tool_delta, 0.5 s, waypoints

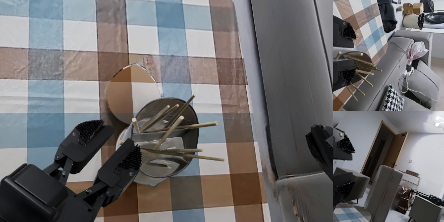R 329 384 103, -63 -11 77, 22 93 31, 23. L 83 490 102, 58 39 72, 81 -18 -55, 21. Camera 709, 29 92 28, 95 -30 0

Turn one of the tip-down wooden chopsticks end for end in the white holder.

R504487516510503511499 L503500507494501502499
